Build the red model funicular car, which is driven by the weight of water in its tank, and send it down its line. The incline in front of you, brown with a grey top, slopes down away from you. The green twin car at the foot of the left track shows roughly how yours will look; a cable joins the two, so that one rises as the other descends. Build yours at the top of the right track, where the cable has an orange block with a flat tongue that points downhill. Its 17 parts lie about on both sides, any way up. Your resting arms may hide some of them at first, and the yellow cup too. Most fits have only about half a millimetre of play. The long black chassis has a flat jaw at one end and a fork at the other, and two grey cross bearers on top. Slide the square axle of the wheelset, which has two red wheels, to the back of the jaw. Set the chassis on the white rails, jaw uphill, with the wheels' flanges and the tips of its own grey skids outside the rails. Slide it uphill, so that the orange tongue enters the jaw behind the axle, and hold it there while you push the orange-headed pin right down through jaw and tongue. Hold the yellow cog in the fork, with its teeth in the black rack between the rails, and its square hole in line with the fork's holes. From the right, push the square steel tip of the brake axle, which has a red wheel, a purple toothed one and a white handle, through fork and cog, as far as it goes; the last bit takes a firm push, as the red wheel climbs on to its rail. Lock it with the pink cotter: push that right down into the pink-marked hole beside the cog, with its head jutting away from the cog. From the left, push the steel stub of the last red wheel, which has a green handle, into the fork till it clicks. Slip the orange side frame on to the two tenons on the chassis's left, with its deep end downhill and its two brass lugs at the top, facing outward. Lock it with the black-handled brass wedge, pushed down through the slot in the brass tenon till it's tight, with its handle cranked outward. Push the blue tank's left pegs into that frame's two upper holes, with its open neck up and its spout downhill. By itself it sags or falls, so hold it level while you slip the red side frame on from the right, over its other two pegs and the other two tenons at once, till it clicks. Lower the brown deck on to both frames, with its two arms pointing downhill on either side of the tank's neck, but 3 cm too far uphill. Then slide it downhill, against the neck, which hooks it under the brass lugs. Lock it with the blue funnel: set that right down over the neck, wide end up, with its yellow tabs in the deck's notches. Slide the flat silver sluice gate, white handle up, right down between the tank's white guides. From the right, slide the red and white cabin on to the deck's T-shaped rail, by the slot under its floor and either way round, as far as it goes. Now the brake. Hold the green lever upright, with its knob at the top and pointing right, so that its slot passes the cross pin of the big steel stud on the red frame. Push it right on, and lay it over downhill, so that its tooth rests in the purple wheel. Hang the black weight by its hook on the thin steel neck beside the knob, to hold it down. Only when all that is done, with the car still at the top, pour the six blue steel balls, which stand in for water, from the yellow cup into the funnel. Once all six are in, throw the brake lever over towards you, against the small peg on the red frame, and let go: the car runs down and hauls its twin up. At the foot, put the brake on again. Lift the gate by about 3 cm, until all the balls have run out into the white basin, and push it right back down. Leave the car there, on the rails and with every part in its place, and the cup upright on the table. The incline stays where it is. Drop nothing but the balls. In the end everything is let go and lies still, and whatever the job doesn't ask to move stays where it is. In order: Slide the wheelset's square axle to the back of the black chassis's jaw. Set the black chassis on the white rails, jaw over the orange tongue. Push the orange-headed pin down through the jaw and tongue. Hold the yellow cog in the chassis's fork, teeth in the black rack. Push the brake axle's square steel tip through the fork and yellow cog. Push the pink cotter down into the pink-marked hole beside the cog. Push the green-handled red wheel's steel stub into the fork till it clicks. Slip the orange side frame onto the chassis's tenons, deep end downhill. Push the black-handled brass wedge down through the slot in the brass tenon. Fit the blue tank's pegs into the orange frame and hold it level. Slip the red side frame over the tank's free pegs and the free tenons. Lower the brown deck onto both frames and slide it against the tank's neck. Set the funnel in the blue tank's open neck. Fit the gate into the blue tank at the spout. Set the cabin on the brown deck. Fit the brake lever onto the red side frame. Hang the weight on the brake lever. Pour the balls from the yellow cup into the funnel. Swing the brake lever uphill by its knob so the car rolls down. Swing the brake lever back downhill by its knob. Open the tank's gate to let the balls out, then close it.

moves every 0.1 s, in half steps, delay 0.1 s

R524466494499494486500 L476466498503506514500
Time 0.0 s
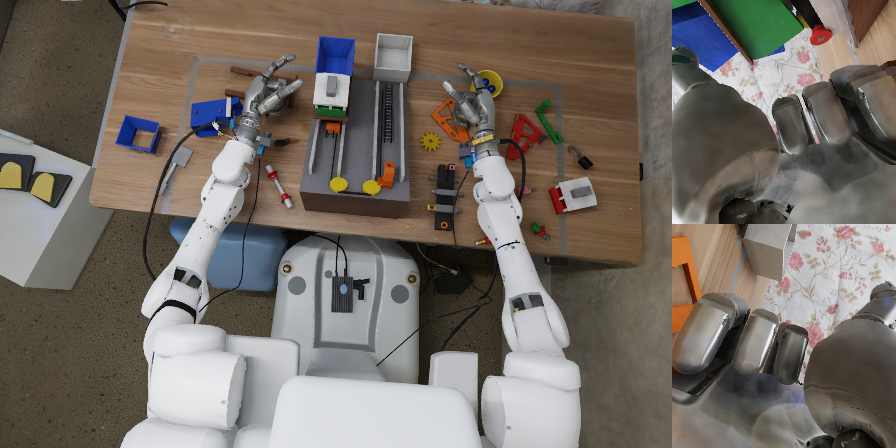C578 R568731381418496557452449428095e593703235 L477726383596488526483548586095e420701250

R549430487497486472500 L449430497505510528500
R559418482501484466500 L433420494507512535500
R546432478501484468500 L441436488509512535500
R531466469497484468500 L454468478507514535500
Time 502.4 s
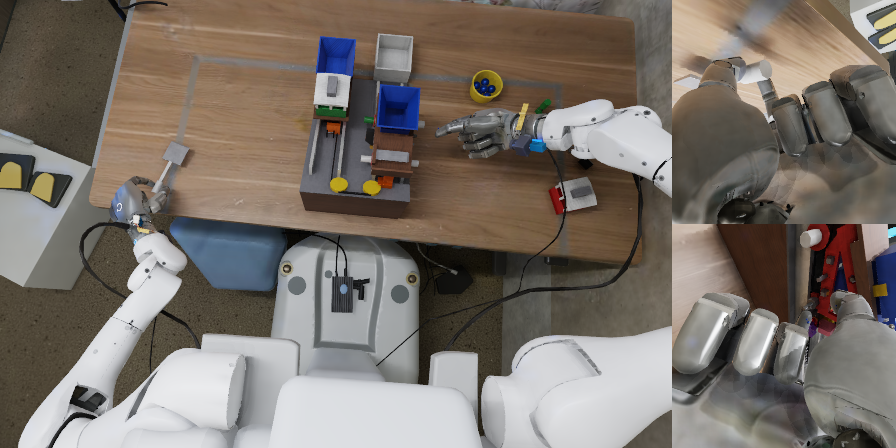C578 R555712338407529477479407470027e624619254 L385754325513589544406497534014e392677200

L500496502
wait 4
R492486521 L480490522
R486472544 L460482544500502502490
R481460558 L445472559
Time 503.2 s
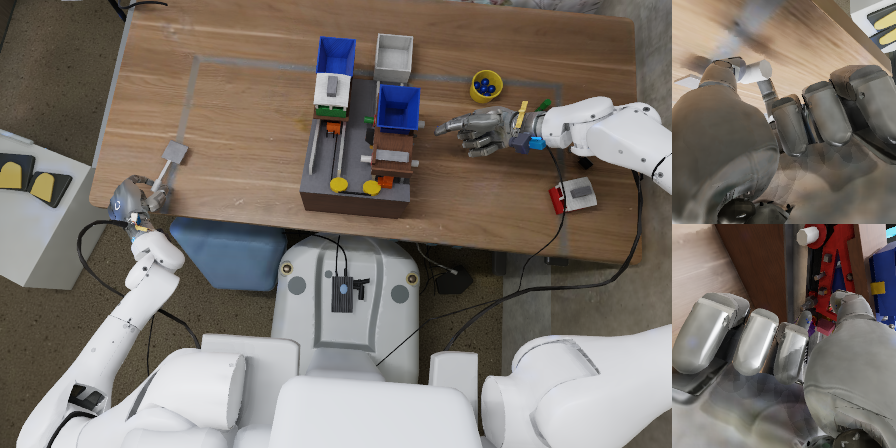C578 R554710340407528477479407470027e623619256 L383753327513589543406497534014e391676202

R488472541 L460476546
R486484544 L466474545503502506490
R483490554 L467472553503506506490
R478486566 L462464564503508508490
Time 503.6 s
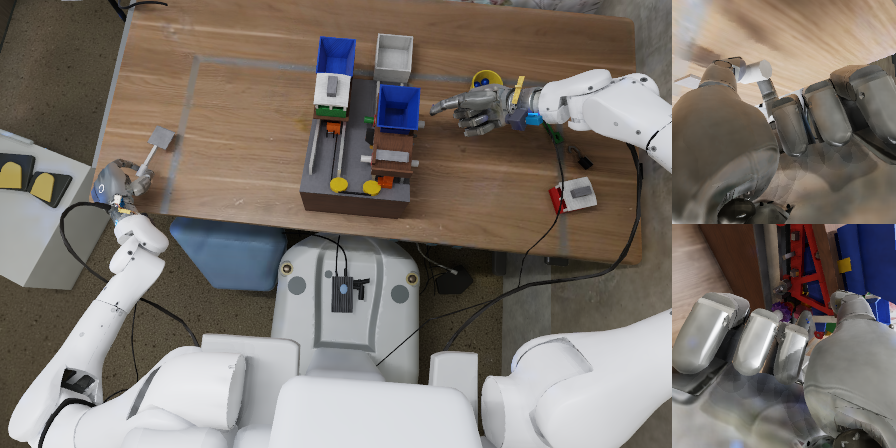C578 R550705350407529477479407470027e618616263 L376749335512589543407495536014e388675208

R486492545 L470472545503504506490
R486506547 L488468541505510512490
R483516558 L504466544505516516490
R476518569 L509460549504520518490
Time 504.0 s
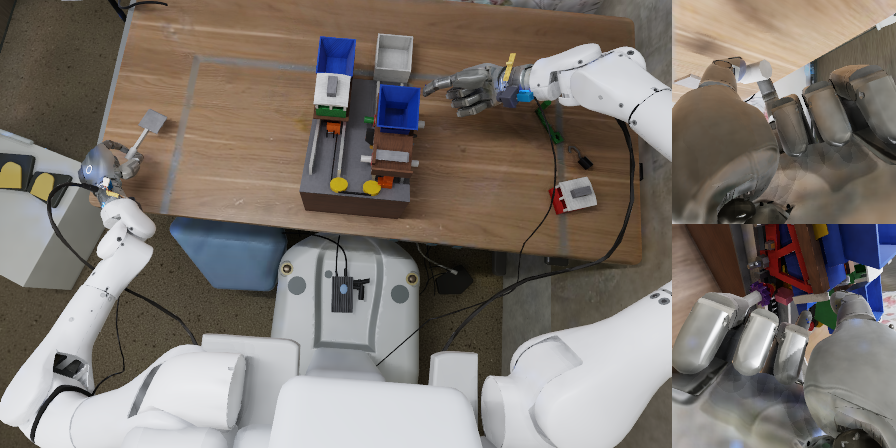C578 R547704360407529477479407470027e612617271 L372743345508589545410488541014e386672214

R488514543 L521458548504522520490
R499508514e495518509 L531454547506526524490
R504504502e506510497 L525470530503518516490
L528472523503518516490
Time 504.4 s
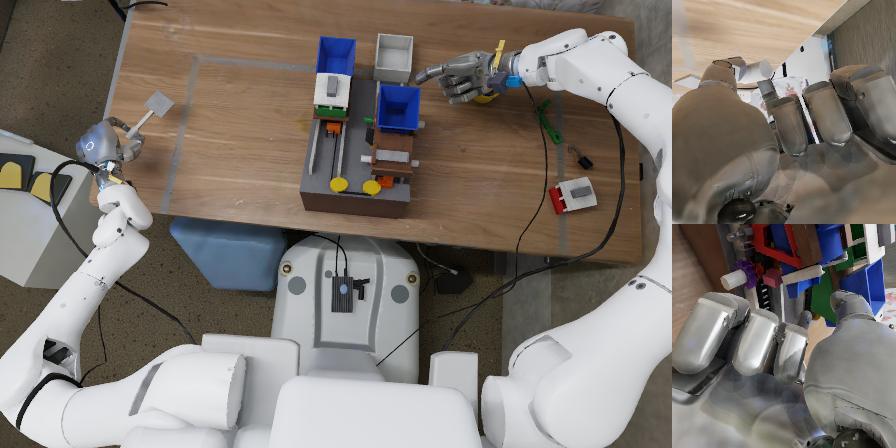C578 R545706367407529477479407470027e606621277 L376735354503588547420475554014e383667220

L539468526504524522490
L532474521503518516490
L534474519503518516490e498498504
L544470522504522522490e500498504
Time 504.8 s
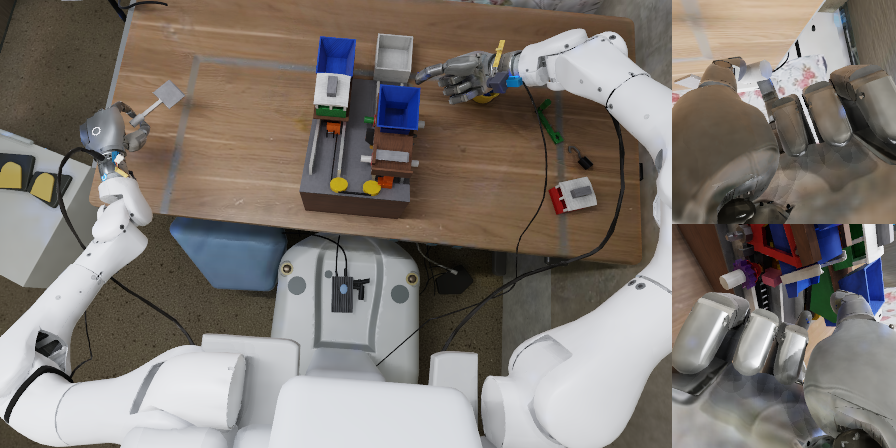C578 R544706367407529477479407470027e606621277 L382729359499587549431464563014e382663223

L536476517503516514490
L538474519503518514490
L546466524506524522490
L536472519503518516490e500504502
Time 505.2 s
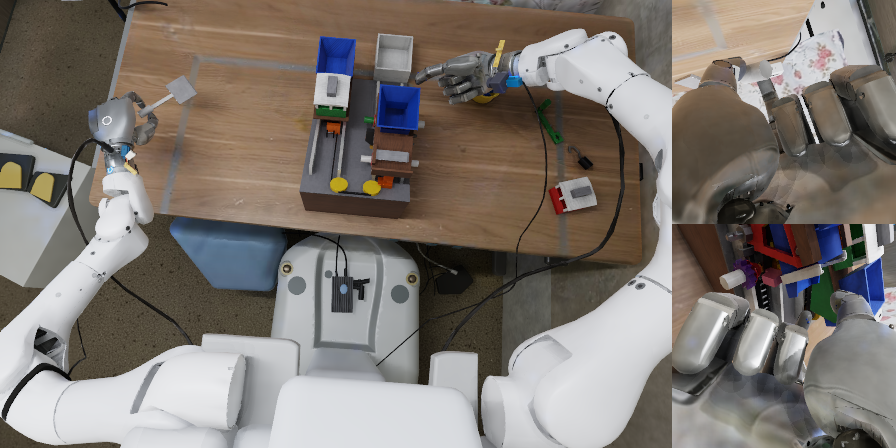C578 R544706367407529477479407470027e606621277 L390723362495585552445454570014e382661224

L538476515503518516490e502510498
L546470518506520518490
L538472517505516514490
L542472516503518516490
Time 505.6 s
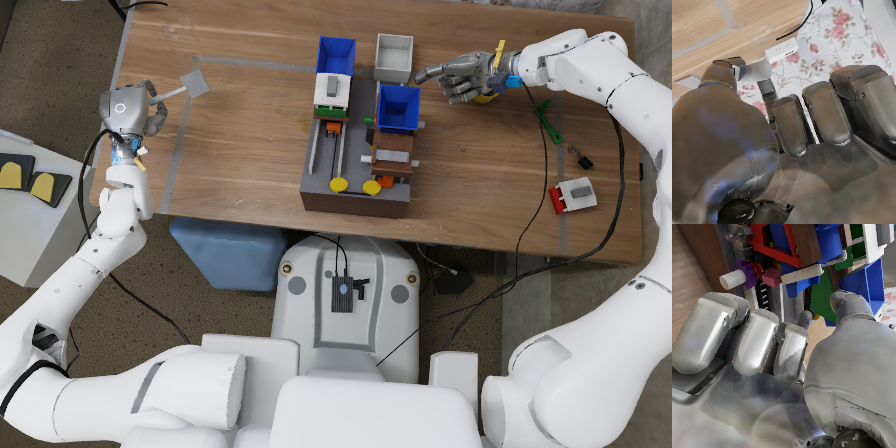C578 R544706367407529477479407470027e606621277 L398718366491583555461446575014e381660225

L550468517504524522490e500504504
L540472516503518516490e504520496
L536472517505516512490
L548464520506522520490
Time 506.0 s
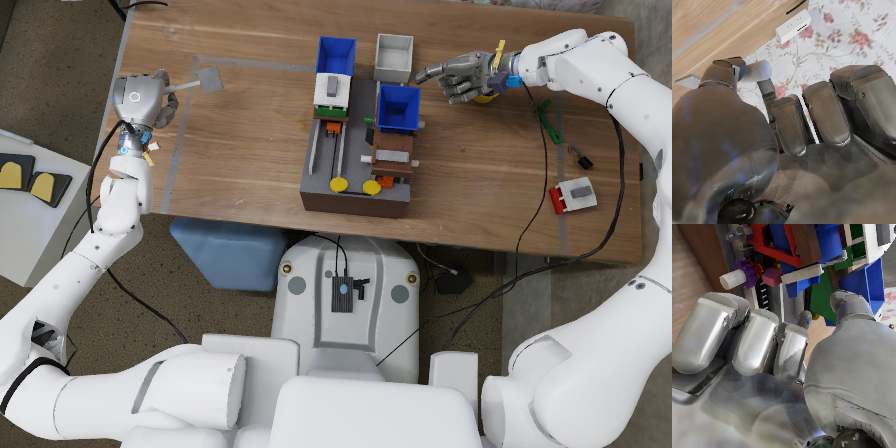C578 R544706367407529477479407470027e606621277 L406713369489580558478441578014e381660227

L540472514505518516490e503506506
L540472514505518516490e504514504
L550470515504520518490
L538468517505516516490
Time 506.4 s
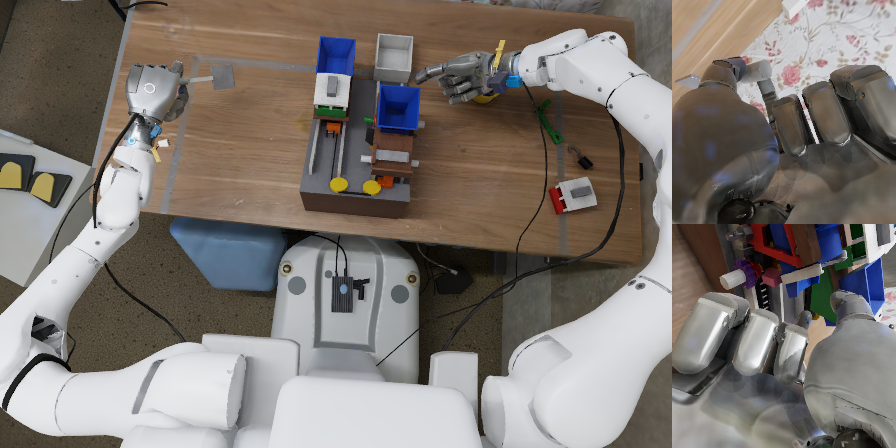C578 R544706367407529477479407470027e606621277 L415708371488577562497437578014e381660229

L544468514505518516490e503506512
L554470515504522520490e503510514
L540472514505516514490
L540464516507516515490
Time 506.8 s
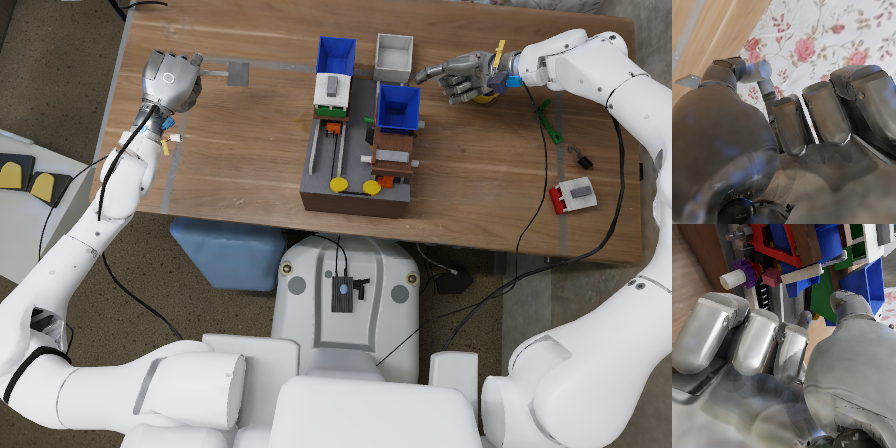C578 R544706367407529477479407470027e606621277 L425703374487574566515436575014e382660232

L552466515506522522490e502498524
L545472512503518516490e505514516
L542466516505516514490
L552462517506522520490
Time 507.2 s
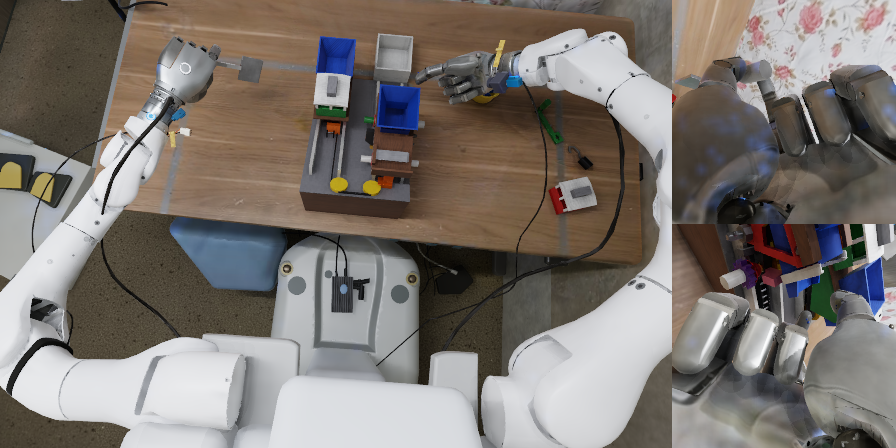C578 R544706367407529477479407470027e606621277 L434698376487570570532436570014e382659236

L543468512505518516490e504506524
L544464514506518518490e508520523
L554466515506520518490
L546460516507518513490
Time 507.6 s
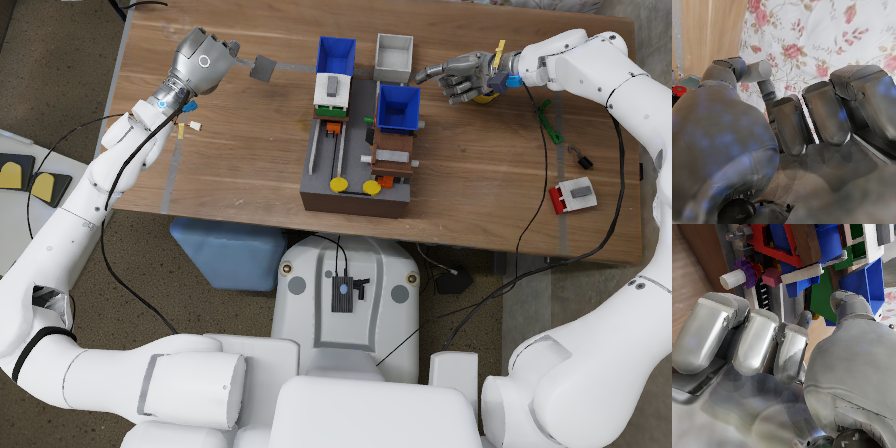C578 R544706367407529477479407470027e606621277 L443694377488567573550440563014e383659241

L546460516507518515490
L555464513506522520490e516524541
L547466512505518516490e519534534
L550454515507516511490
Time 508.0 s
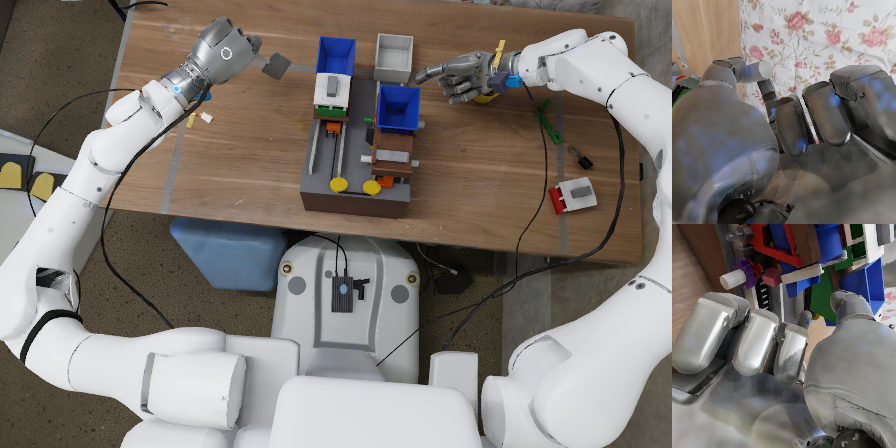C578 R544706367407529477479407470027e606621277 L453689379491564576565446553014e385660248

L558458515508520517490
L551464511505518516490
L551460513507518515490
L559460512508520519490e528504560
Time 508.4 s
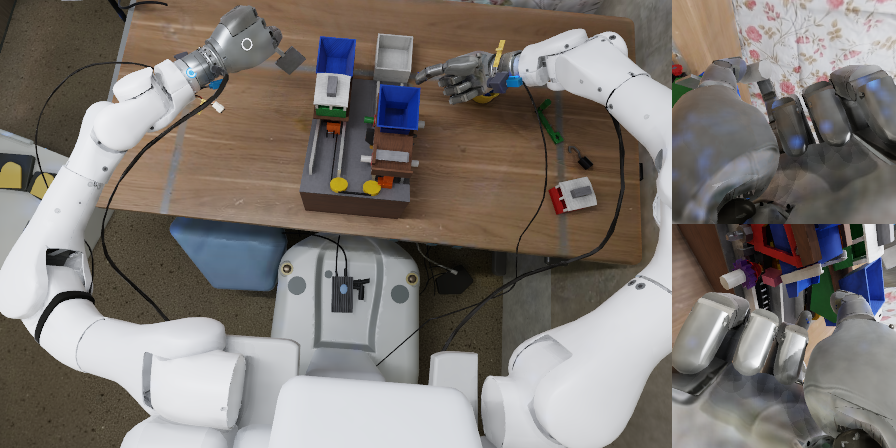C578 R544706367407529477479407470027e606621277 L463684380494560579577452543014e388662256

L555466509505518514490e527506552
L559458509505518512490
L563462508506522518490
L559464505505520516490
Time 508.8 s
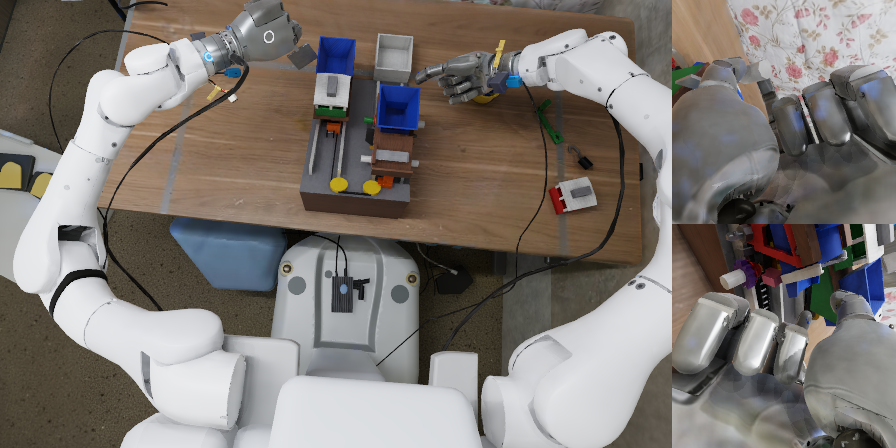C578 R544706367407529477479407470027e606621277 L474679381497558581587462531014e393662266

L561460504507518515490
L567464504508520517490
L564468502505520516490
L564466500505520514490
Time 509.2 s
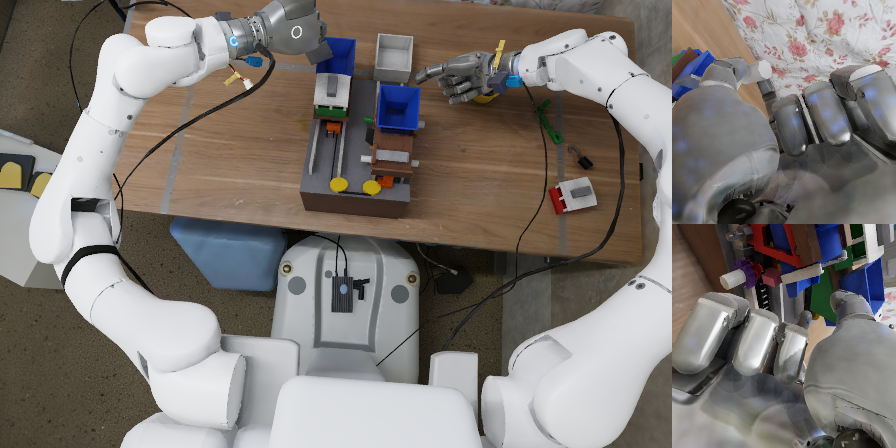C578 R544706367407529477479407470027e606621277 L485675381501555584594472517014e399658277

L568468498505520516490
L572472493505520516490
L573472489505518516490
L575476485505518516490
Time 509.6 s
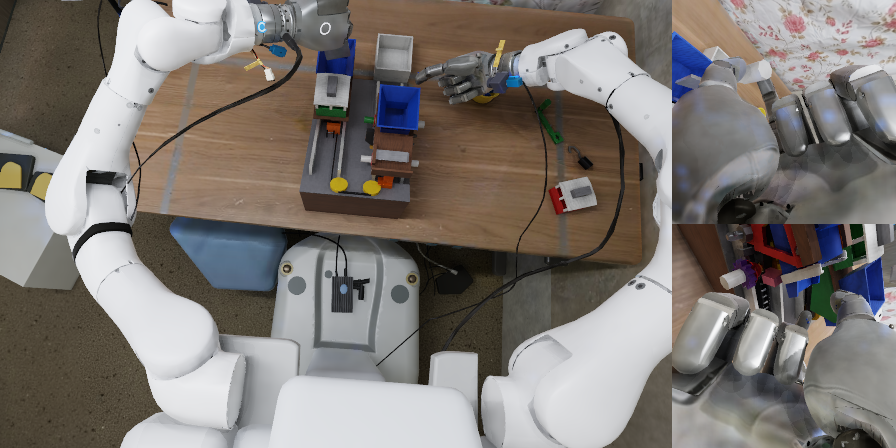C578 R544706367407529477479407470027e606621277 L498670380506553585598482504014e407654286

L579478483505518516490
L553484487503512510490
L550490481503508508490e518472518
L554498473503508508490e518474516
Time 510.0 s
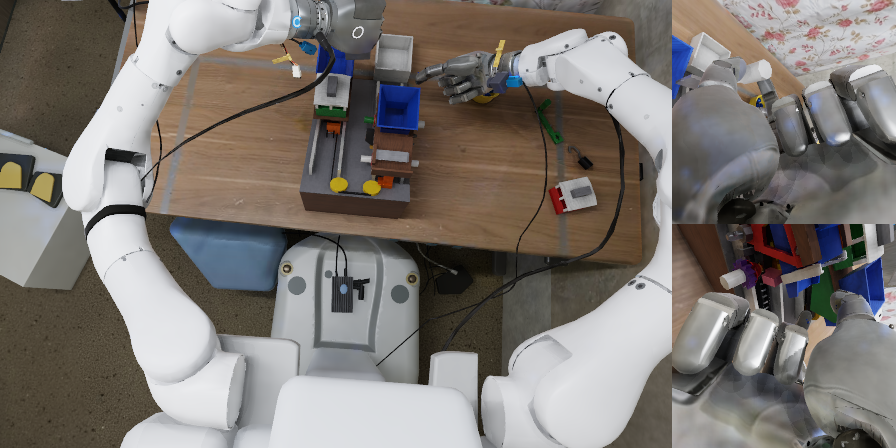C578 R544706367407529477479407470027e606621277 L510668377510552585599491494014e414650293

L567500464503510510490
L550498473503508506490
L547504467500506504490
L543510464
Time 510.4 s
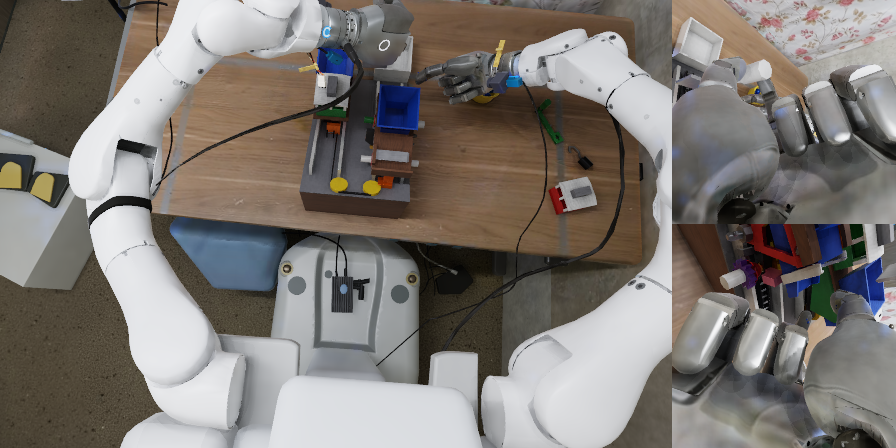C578 R544706367407529477479407470027e606621277 L520668371511551585599496489014e418647296

L548512457e509500505
L539512464e504496502
L526510477
L519510486
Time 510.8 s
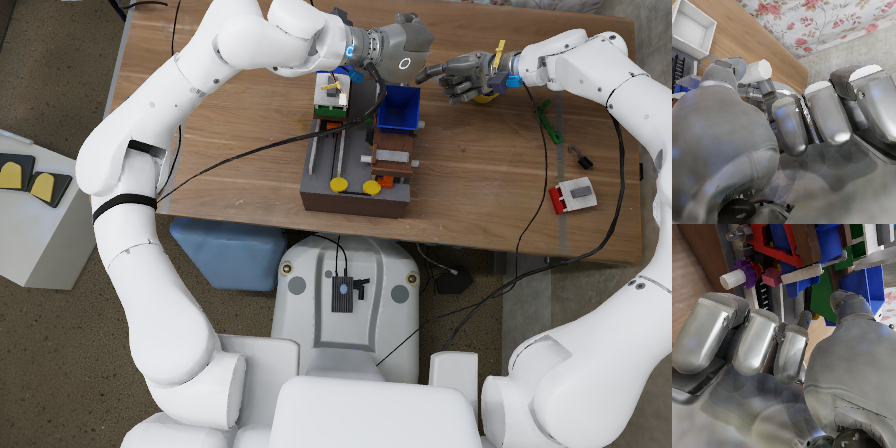C578 R544706367407529477479407470027e606621277 L527670364512552585599496489014e420647297

L519512486
L515514487500502500490
L513514489
L511512489
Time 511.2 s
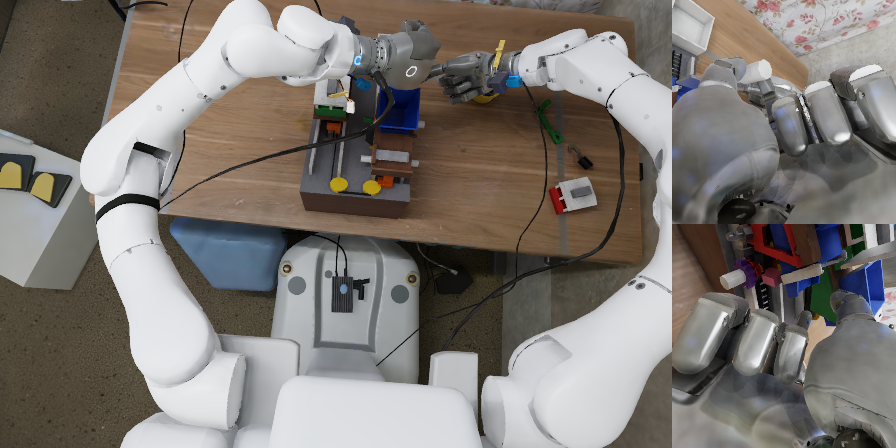C578 R544706367407529477479407470027e606621277 L530672362512551585599496488014e421649297

L511514491
L513512489
L509510491e500496502
L506506495e498494502
